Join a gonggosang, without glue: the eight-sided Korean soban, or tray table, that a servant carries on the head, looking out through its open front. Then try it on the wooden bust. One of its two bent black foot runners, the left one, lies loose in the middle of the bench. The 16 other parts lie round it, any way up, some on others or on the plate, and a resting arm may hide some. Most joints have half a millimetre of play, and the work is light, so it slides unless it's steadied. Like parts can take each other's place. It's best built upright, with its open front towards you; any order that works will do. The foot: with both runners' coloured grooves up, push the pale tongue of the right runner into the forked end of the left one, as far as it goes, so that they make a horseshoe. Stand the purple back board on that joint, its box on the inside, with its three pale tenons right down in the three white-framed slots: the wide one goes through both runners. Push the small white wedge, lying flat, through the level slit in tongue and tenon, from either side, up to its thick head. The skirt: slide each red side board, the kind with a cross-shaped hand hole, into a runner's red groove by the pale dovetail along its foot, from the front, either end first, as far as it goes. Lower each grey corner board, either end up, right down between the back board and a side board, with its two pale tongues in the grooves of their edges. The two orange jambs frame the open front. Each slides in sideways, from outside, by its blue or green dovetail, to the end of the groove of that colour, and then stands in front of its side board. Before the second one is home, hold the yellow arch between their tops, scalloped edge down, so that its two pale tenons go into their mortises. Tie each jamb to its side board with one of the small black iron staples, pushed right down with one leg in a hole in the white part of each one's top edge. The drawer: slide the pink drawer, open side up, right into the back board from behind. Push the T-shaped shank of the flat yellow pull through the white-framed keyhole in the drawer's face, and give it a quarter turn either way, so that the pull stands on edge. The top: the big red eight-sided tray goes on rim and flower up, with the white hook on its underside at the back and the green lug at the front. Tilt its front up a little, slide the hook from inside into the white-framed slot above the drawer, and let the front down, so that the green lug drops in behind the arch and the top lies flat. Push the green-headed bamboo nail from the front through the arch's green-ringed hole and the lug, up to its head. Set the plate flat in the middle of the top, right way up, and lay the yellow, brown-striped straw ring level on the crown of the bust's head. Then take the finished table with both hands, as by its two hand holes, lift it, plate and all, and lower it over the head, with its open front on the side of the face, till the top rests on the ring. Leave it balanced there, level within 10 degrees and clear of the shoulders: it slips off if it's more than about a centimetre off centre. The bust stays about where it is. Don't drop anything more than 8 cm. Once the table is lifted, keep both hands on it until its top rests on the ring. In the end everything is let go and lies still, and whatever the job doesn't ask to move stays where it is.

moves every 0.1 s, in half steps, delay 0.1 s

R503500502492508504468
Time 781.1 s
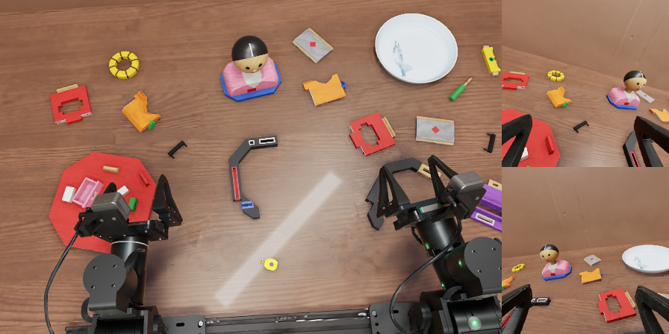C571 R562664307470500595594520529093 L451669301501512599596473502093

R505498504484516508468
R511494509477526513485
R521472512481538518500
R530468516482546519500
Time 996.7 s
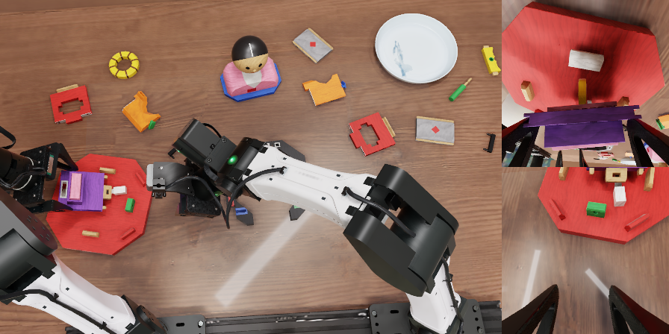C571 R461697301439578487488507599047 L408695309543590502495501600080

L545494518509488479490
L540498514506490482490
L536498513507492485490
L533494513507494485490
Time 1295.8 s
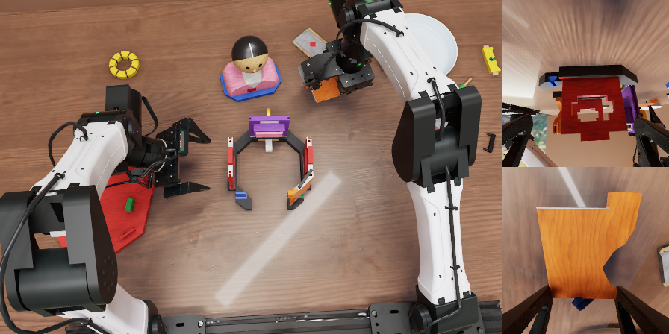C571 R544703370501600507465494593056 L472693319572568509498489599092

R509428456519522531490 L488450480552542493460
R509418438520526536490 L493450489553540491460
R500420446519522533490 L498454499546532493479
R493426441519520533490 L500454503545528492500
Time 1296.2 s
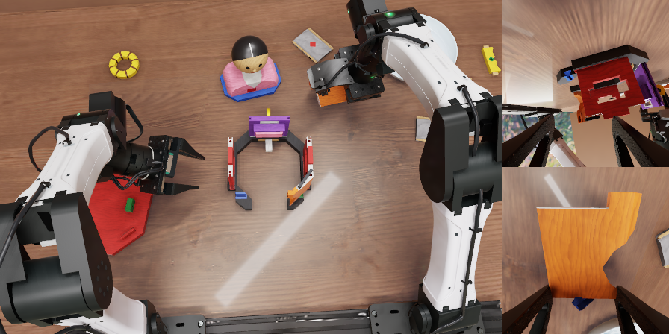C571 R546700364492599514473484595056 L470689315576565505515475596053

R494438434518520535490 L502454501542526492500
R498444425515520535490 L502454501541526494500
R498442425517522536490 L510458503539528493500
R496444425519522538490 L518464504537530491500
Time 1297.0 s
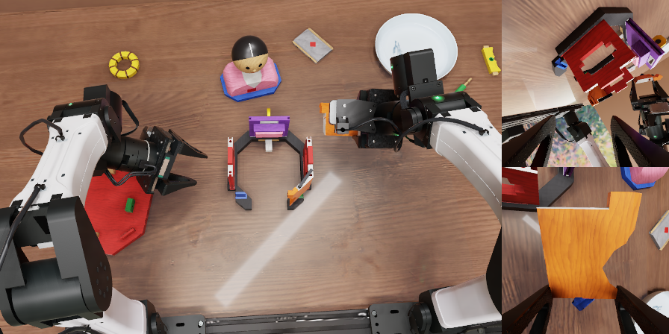C571 R547689337466587536500462592056 L473680314580560501539446575051

R489472463506514531490 L531472509533528491500
R486486473506510528490 L538472510536532490500
R489490478504508521490 L548470517542536490500
R493482489503506515490 L551470523544536489500
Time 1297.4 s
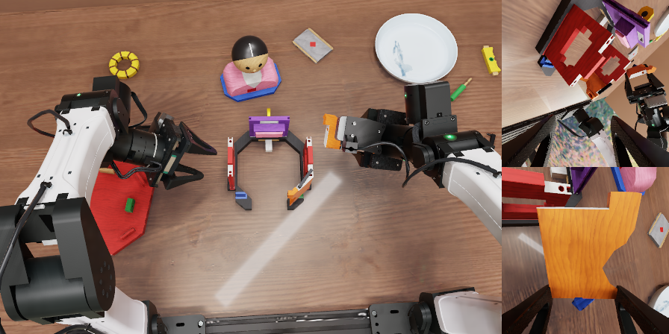C571 R547689330457581541510459591056 L478676316581558498548434558051

R495472503506504512490 L557472525543538488500
R496472505507504508490 L563472524543540488500
R496474505507504508490 L568474526543540488500
R496474505507504508490 L571476526543538488500
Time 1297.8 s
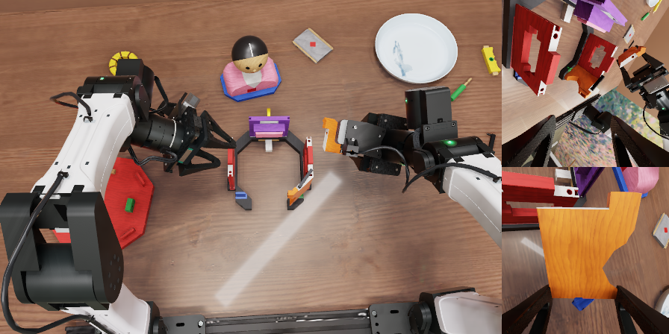C571 R546690329456580541512460591056 L486673318582557493555425537051

R498478503505504507490 L575480531544538486500
R500488500 L576482533543538488500
L578490534543538491500
L578496537543538494500
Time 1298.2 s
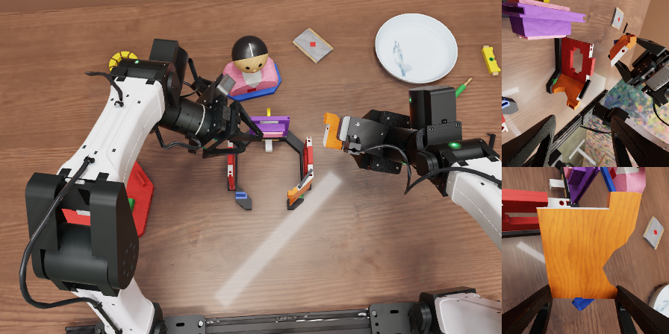C571 R546686329454577544514458590056 L497670322582556488557418509051

L580502538542538492500
L580506538541536494500
L557504528531526494500
L554504525528524494500
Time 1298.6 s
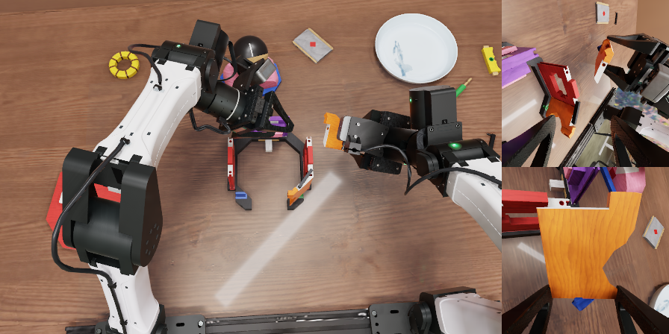C571 R546686329454577544515458590056 L512670328581556482553418479051

L550504527528522494500
L553506527528522494500
L543506519522520495500
L536504519519516495500
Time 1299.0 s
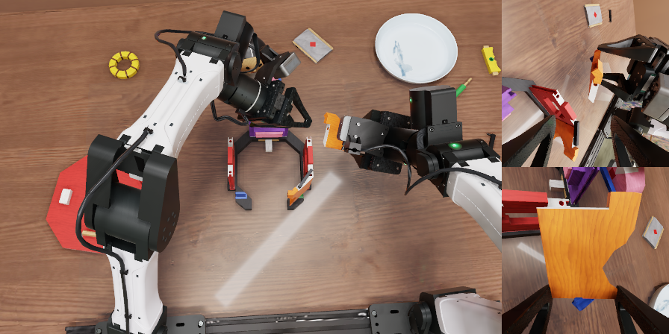C571 R546686329454577544515458590056 L520672331579557480548420465051

L530504516518514497500
L527504511515512497500
L525504510512512497500
L524502509511510496500
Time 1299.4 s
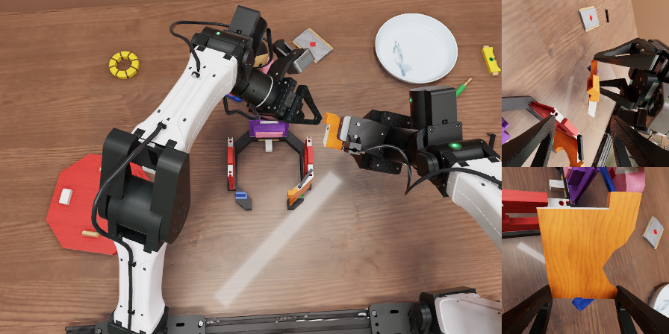C571 R546686329454577544515458590056 L524672333579558479545422456051

L516502505508508496500
L508496496504504498500
L503490492
L503488490500502497500
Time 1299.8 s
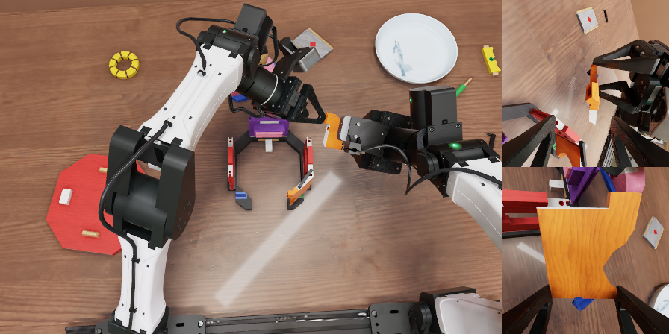C571 R546686329454577544515458590056 L526673334578558478544423453051

L503488490
L503488490
L505488491
L505488491
L505488491
L505488491
L503488492
L503488492
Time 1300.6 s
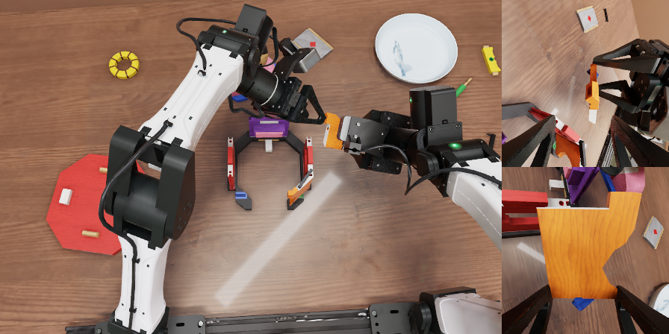C571 R546686329454577544515458590056 L526673334578558478544423453051

L501488493
L499490494
L499490494
L500494497
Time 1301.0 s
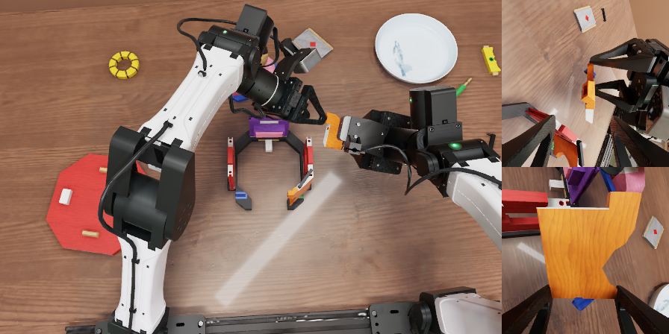C571 R546686329454577544515458590056 L526672333579557478543423453051

hold
hold
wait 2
L509508492497500500500
L518514484496500499500
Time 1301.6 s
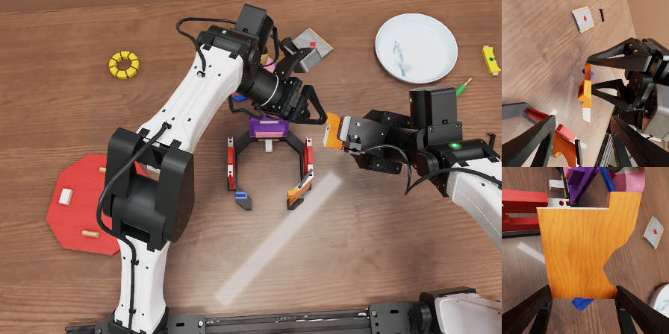C571 R546686329454577544515458590056 L526672333579557477542423453051

L527518486
L529516492
L522510497
L517508501
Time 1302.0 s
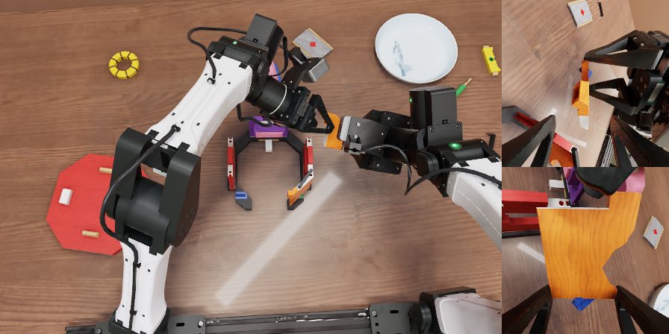C571 R546686329454577544515458590056 L530675330579556476541422452051

L514510501
L516510502
L514508501
L514508501
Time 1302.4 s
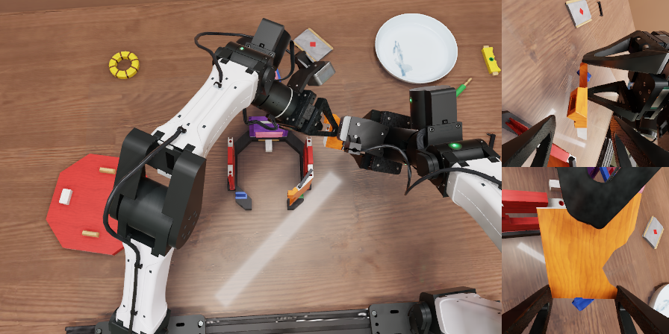C571 R546686329454577544515458590056 L533676329579556476541422453051

L513510503
L510508503
L508506503
L503506505
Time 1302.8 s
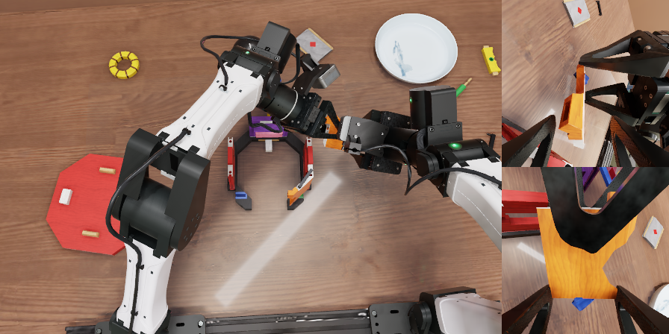C571 R546686329454577544515458590056 L535677328579556475540421453051

L501504508
L501502508
L501502508
L499502507
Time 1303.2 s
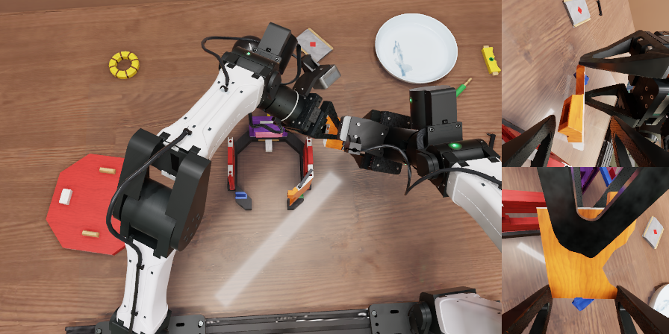C571 R546686329454577544515458590056 L535677328579556475541421454051

L499504504
L499502504
hold
hold
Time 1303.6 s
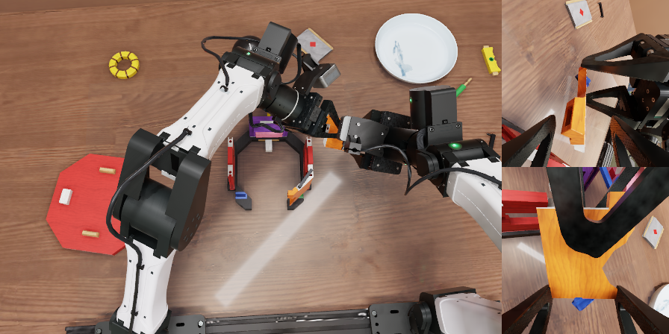C571 R546686329454577544515458590056 L535677329579556476542422454051

L499502502500500500460
L500500500500500500460
L500500500500500500470
L500500500500500500488
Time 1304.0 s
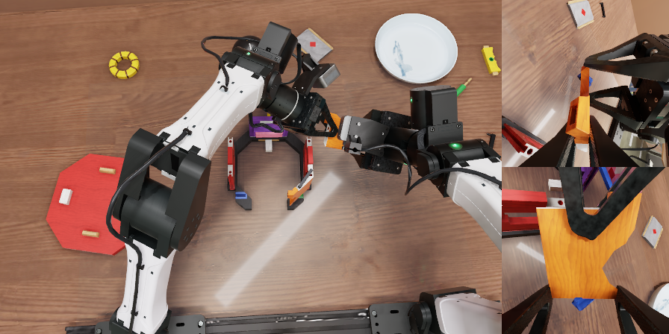C571 R546686329454577544515458589057 L535678329579557477543422454011

L500500500501502498490
L500500500500502500491
L500500500503502500491
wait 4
R497502500500498500528
R500502500500500500528
